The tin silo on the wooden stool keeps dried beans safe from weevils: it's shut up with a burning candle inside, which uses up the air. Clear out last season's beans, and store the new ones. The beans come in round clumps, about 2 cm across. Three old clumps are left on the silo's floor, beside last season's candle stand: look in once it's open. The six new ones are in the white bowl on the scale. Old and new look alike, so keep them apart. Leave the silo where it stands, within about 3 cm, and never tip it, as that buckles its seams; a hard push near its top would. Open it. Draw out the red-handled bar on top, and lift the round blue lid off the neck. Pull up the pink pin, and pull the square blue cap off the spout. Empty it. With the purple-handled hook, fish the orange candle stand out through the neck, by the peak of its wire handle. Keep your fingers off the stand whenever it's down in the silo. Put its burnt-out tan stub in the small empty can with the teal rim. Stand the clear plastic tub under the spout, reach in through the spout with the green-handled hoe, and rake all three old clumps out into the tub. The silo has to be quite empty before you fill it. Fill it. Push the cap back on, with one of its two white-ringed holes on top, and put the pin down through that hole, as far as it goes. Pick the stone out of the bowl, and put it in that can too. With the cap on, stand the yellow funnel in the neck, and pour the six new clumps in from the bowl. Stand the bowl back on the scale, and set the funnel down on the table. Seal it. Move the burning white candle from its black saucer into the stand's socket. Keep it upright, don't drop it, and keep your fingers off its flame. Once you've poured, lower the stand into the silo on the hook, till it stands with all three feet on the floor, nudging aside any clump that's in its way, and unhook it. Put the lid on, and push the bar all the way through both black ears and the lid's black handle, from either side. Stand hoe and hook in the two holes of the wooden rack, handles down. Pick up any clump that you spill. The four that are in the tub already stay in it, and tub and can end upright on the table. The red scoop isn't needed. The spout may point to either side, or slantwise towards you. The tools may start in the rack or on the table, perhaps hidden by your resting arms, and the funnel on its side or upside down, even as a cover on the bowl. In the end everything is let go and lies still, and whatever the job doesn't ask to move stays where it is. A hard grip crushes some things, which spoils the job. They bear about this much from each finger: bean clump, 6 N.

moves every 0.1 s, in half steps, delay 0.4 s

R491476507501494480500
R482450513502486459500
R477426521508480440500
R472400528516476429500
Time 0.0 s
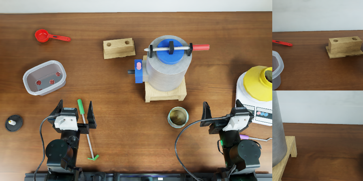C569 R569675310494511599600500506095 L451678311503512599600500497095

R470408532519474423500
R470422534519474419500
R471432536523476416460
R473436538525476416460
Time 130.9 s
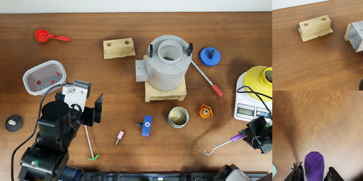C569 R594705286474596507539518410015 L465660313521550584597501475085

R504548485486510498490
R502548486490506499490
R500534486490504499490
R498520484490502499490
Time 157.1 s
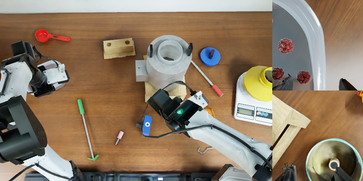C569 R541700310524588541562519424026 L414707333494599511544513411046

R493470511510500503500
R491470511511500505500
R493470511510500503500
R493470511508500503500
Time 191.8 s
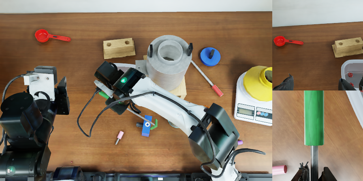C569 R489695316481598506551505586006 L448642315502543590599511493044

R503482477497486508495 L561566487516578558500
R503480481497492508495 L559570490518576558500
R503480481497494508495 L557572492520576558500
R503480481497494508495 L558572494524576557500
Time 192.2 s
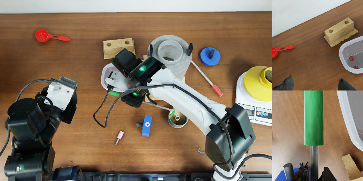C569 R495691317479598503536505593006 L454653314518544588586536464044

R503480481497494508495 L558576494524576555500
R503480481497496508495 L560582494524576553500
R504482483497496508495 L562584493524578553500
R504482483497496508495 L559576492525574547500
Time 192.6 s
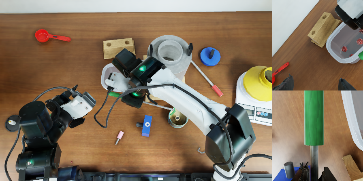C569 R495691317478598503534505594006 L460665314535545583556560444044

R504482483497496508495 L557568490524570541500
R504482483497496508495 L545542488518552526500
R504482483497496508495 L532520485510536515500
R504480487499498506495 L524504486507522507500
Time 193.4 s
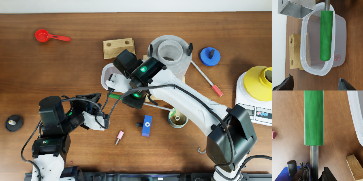C569 R495690315476597501532507594006 L469685315554551567499580440044

L519498491500512498500
L519498491500512498500
L519498491500510498500
L519498491500510498500
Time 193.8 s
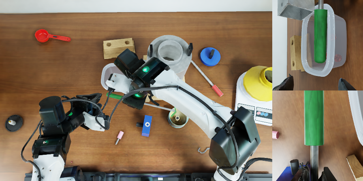C569 R495689315475597501532507595006 L469685315554550567498581441044

L519498491500510498500
L517498492500510498500
L517498492500510498500
L517498492500510498500
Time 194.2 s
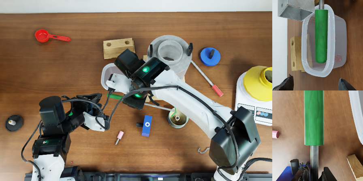C569 R495689315475597501532507595006 L470685315555550567497581441044

L517498492500510498500
L517498492500510498500
L513498494500508498500
L509498495500506498500
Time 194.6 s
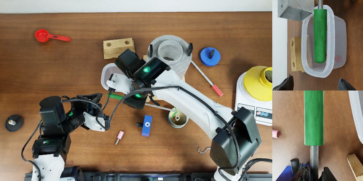C569 R495689315475597501532507595006 L470685315555550567497581441044

L506498497
L504500499
L504500499
hold
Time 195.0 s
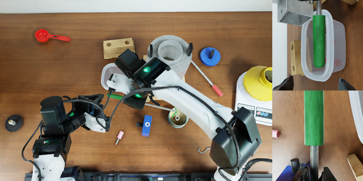C569 R495689315475597501532507595006 L471685314557550565496581441044

L509506507
L516512514
L521518519
L517528518
L513532518494494499500
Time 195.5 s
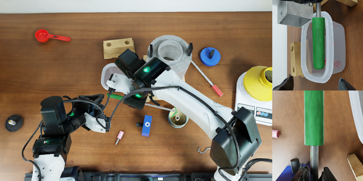C569 R495689315475597501532507595006 L472685314558550565496581442044

L508526517494492499500
L506524513494492499500
L501518508494492499500
L501518508494492499500
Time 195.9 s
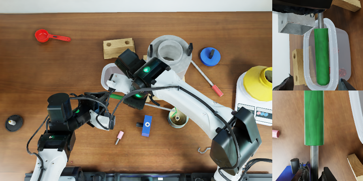C569 R495689315475597501532507595006 L476686317560548564493583444044

L503516510496494499500
L506518511496494499500
L506520511496494499500
L501518508494494501500
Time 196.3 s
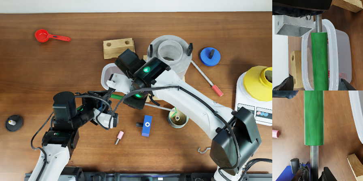C569 R495689315475597501532507595006 L478688319560548564494582444044

L497516505494494501500
L494508503496494501500
L496508503496494499500
L496506503496494499500
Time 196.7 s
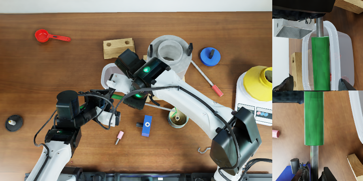C569 R495689315475597501532507595006 L480690321560548564494583444044

L496506503496494501500
L496506503498494500500
L496506503498494500500
L494506503496494499500
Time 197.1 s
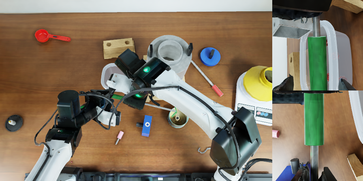C569 R495689315475597501532507595006 L479690321560548564494582443044

L494506503496494499500
L496506503498494498500
L496506503
L494506501496496501500
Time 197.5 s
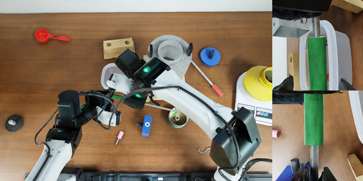C569 R495689315475597501532507595006 L480690321560548564494582443044

L494508501496496501500
L496506501
L496504503
L496504503
L494504503
L494504503
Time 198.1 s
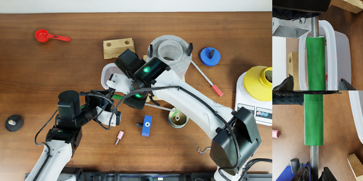C569 R495689315475597501532507595006 L480691321560549564494582443044

L496504503
L496504503
L494504503
L494504503
L496504503
L496504503
L494504503
L494504503
L494504503
L496504503
L496504503
L496504503
L496504503
L496504503
L496502503
L498502502
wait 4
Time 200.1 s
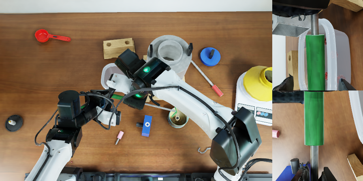C569 R495689315475597501532507595006 L479691321559549564495582442044

L500500500500500498460
L500500500500500500460
L500500500500500500479
L500500500500500500486
L500500500500500500486
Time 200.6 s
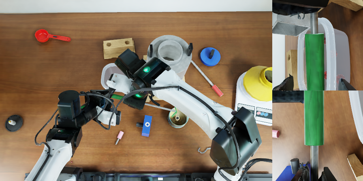C569 R495689315475597501532507595006 L479691321559549564495581442022

L500500500500500500486
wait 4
R500500500500500500529
R500500500500500500529
R500500500500500500519
hold
hold
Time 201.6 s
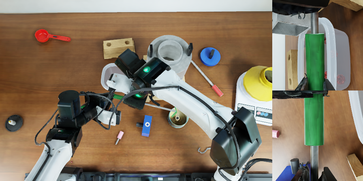C569 R495689315475597501532507595015 L479691321558549564495581442015

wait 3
R504480499
R510466499
R510452501
R501448510505500505500
R495446511507500507500
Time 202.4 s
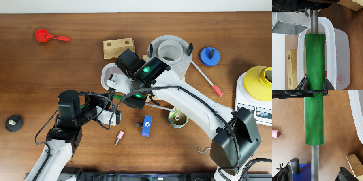C569 R495689315475597501532508594033 L479691321558549565495581442015

R497454506505498505500
R499458506505498503500
R499460506505498503500
R499460508505500505500
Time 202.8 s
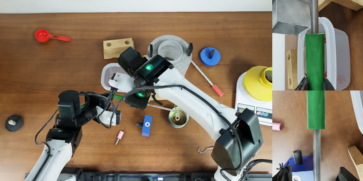C569 R498685314477597499533508594033 L479691321558549565495581442015

R497460508505500505500
R499458506505500505500
R497464506505498505500
R495470507505498505500
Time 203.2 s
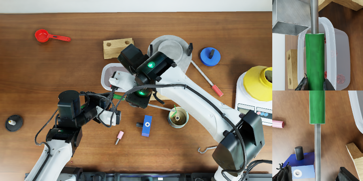C569 R499682314477597499532508594033 L479691321558549565495581442015

R495476505
R495478505
R495478505
R495478505
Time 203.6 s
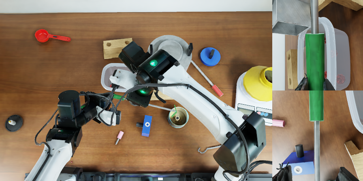C569 R499680314476597500532508594033 L479691321558549565495581442015

R495478505
R495478505
R495478505
R495478505
R494482503
R498490500
R498496500
hold
